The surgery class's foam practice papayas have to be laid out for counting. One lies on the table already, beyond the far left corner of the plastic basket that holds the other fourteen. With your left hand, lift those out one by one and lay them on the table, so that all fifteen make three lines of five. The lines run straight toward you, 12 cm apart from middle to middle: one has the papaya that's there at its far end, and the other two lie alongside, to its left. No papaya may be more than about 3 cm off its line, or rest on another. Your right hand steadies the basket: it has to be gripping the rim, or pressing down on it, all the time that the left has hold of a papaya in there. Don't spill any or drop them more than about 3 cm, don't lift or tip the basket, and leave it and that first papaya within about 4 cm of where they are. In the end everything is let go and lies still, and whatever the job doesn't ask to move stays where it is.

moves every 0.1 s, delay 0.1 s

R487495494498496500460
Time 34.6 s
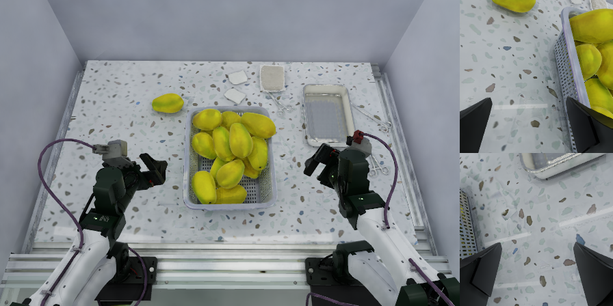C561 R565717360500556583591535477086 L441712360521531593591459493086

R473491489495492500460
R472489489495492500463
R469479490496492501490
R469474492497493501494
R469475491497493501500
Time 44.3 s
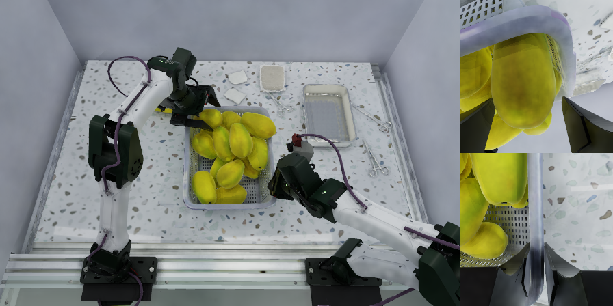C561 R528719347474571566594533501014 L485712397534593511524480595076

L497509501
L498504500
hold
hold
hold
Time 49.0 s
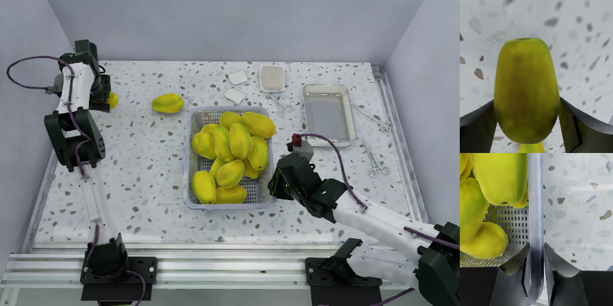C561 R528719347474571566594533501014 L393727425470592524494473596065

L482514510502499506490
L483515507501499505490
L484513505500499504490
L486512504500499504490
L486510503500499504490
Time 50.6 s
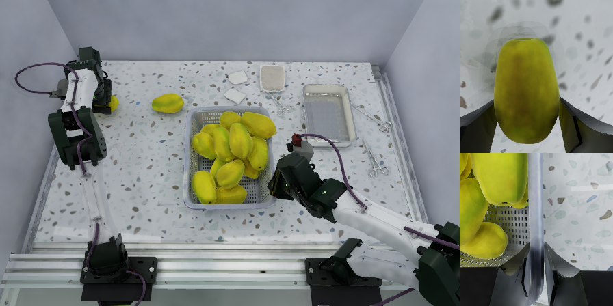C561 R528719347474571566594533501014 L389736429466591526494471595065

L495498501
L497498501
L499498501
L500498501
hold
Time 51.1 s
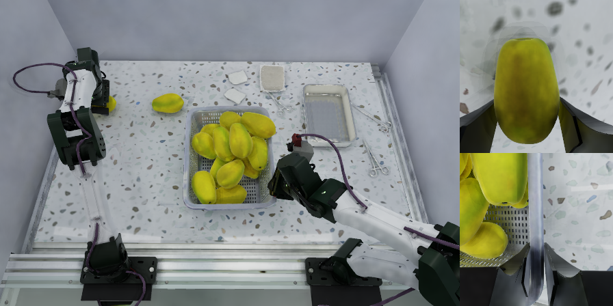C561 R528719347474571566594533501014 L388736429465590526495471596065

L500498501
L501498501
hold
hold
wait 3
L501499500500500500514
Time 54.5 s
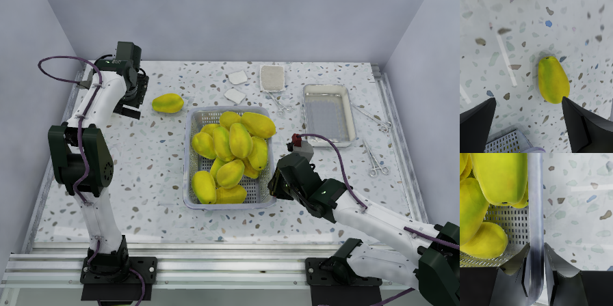C561 R528719347474571566594533501014 L430707409472587541521464591076

L538476483506505501500
L539477482506505501500
L538478481506505501500
L536481479505504501500
L537482478504505502500
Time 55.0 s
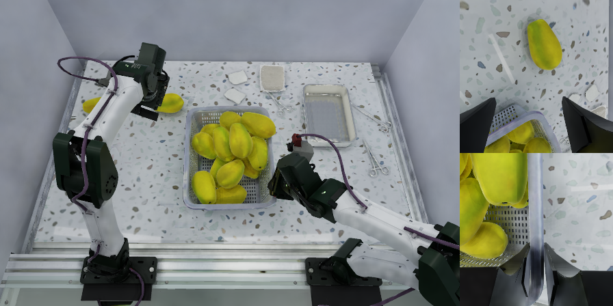C561 R528719347474571566594533501014 L446700404475584549530458586076

L538482478504504502500
L536484478504504502500
L537483478504504502500
L537481479506504502500
L535479481506504502500
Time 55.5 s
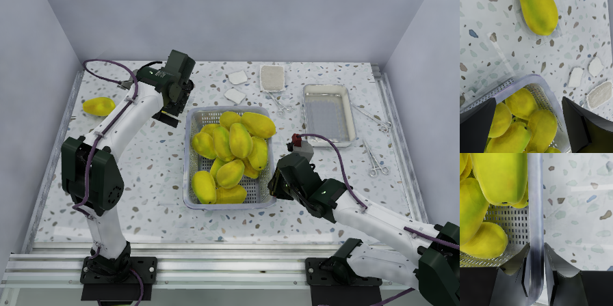C561 R528719347474571566594533501014 L462698397477582553539458582076

L537477482507504501500
L537476483508504501500
L535478484507503501500
L536481483507503502500
L537483483506503502500
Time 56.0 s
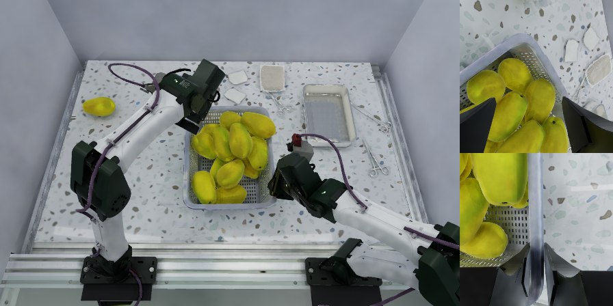C561 R528719347474571566594533501014 L477693391481578559546454576076

L536489484505503503500
L537495484504503504500
L537499484503503505500
L536499485503503505500
L536497485504503505500
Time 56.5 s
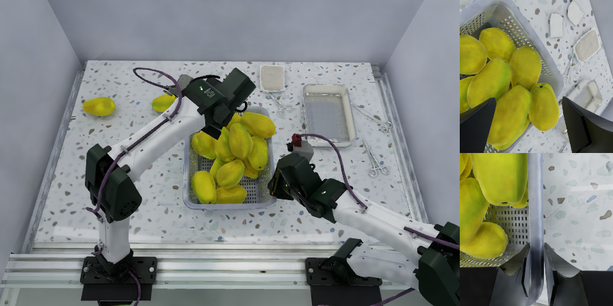C561 R528719347474571566594533501014 L494687385485574566552449569076

L535496485504503506500
L532496485504503506500
L521498489503501505500
L515501490502501505500
L511501491502500505500
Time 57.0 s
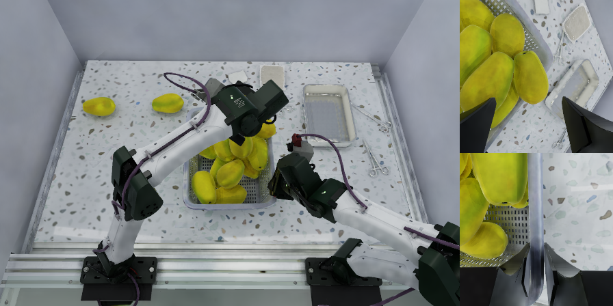C561 R528719347474571566594533501014 L510685379488570570558448562076

L512499493502500505500
L512501493502500505500
L511502492501501505500
L508504492501501505500
L506503494501500504500
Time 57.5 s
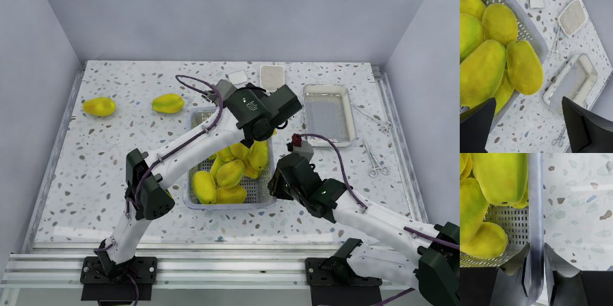C561 R528719347474571566594533501014 L515684377487568572560447560076

L505502495501500504500
L506502495501500503500
L506503495501501504500
L503504496501500504500
L501503497501500503500
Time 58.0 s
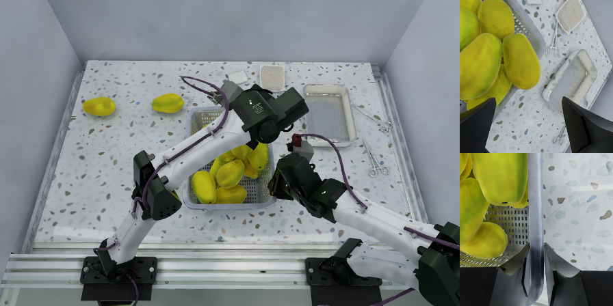C561 R528719347474571566594533501014 L517683376488567573561447559076

L499504498500500503500
L498504498
L498503498
L499503498
L499503498
L500503499
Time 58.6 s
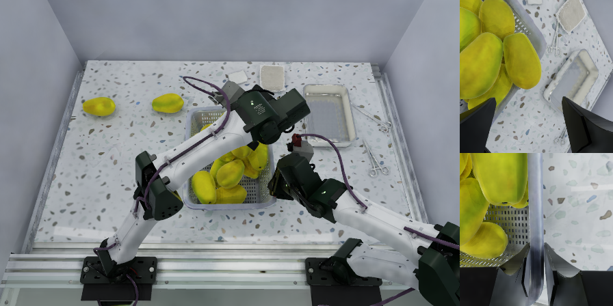C561 R528719347474571566594533501014 L517683376486567573562448559076

L501502499
hold
hold
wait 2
L496504498498504505509
L491507497495509509509
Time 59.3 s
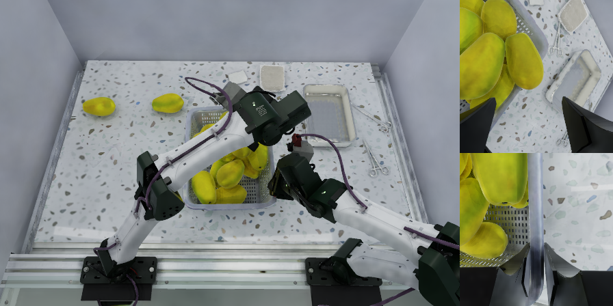C561 R528719347474571566594533501014 L517684376486567573563449559078

L486511495492514514507
L483514493489518516500
L484508492489520514500
L484502494489520512500
L483497496489521510500
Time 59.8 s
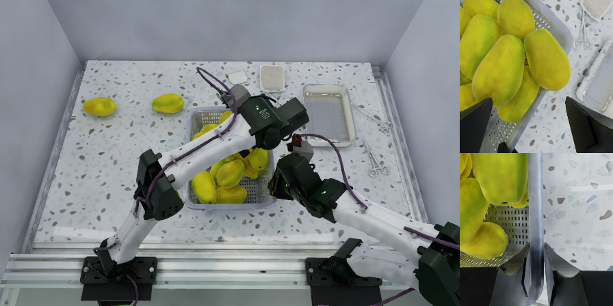C561 R528719347474571566594533501014 L512693373481571568581473552085

L484497496489521509500
L485501495488522509500
L486503495488522509500
L489505496489523509500
L490506497489523508500
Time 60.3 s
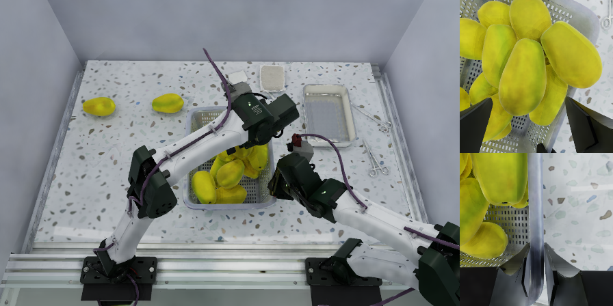C561 R528719347474571566594533501014 L507698372482577561594494535085

L492508501492517504500
L495507504495512499500
L498505505498507496500
L500501505500505494500
L503495505501503492500
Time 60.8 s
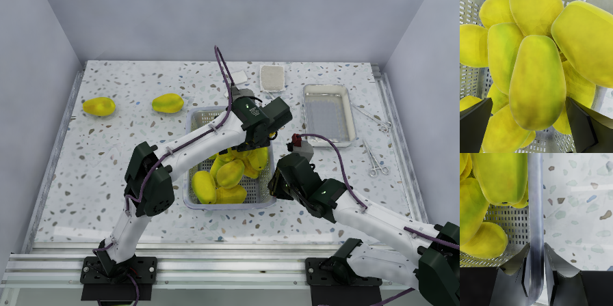C561 R528719347474571566594533501014 L503706372481580557597507522085

L503493505501502492500
L502492506501502492500
L501493506501502492500
L500496505500502493500
L500498505500501493500
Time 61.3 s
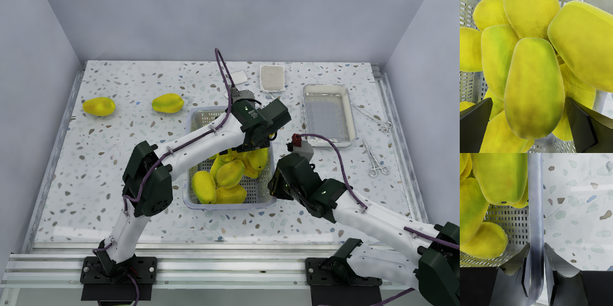C561 R528719347474571566594533501014 L504708373483580558598505521085

L501498505500501494500
L501498504499501494500
L501497503499501495500
L501497502499501495500
L501497502499501495500
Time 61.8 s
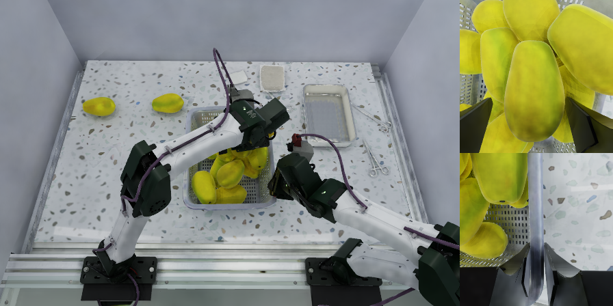C561 R528719347474571566594533501014 L504708374484580559598504521085

L500497502499501495500
L500497501499501495500
L501497501499501496500
L501496500
L502496499
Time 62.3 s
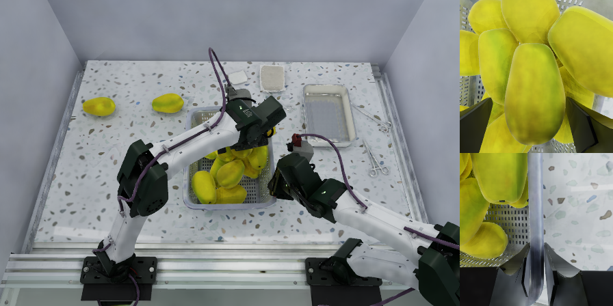C561 R528719347474571566594533501014 L503708374487581557598501521085

L501496499
L501496499
L500496499
L500497499
L500498499
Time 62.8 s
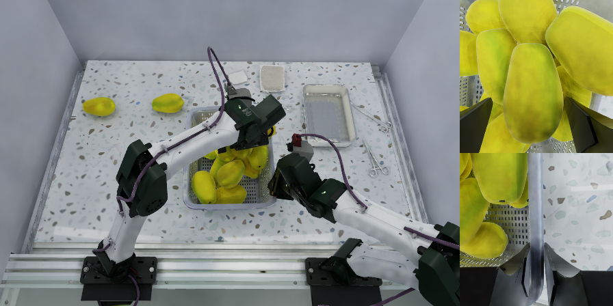C561 R528719347474571566594533501014 L504708374489581557598499520085

hold
hold
hold
L499500500500500501460
L500500500500500501460
L499500500500500501461
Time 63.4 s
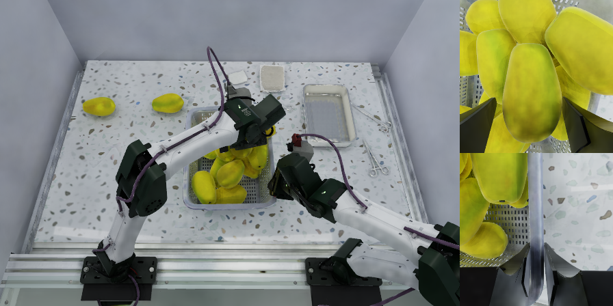C561 R528719347474571566594533501014 L504707374489581558598498520066

L498500500500500501470
L498500500500500501470
L498500500500500501470
L497485497
L497470494
L484464496500496500490
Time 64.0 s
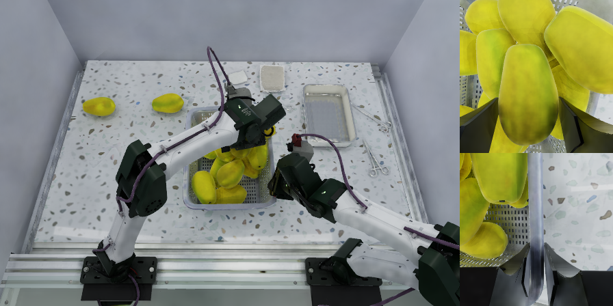C561 R528719347474571566594533501014 L504706374489581557598499520066

L472465500499491498490
L462477501498488499490
L455486506497485498490
L452492511498483496490
L453498511498483496490
